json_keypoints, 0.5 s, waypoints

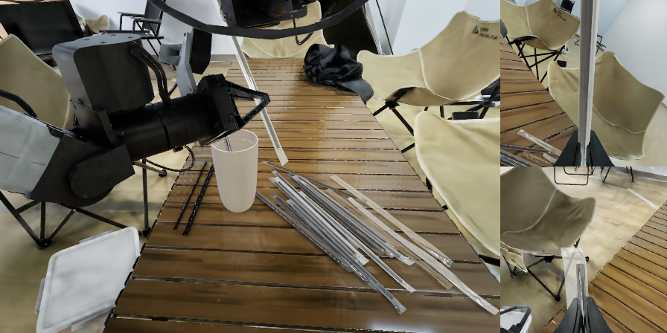R 404 93 349, 69 66 -30, 69 -72 2, 5. L 362 50 243, 65 -76 -1, -60 -52 60, 5. Camera 10 16 387, 80 11 -59, 12 -99 -2
{"right": {"points": [321.0, 14.1, 385.3, 395.4, 101.7, 348.6, 412.5, 83.8, 349.0]}, "left": {"points": [284.5, 140.8, 244.1, 354.8, 42.9, 250.3, 370.0, 56.1, 235.1]}}

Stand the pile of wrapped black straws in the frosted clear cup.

{"right": {"points": [330.5, 25.6, 386.0, 407.1, 118.7, 386.8, 423.5, 102.4, 387.0]}, "left": {"points": [324.3, 183.2, 282.7, 393.8, 84.8, 287.1, 410.6, 99.1, 279.9]}}
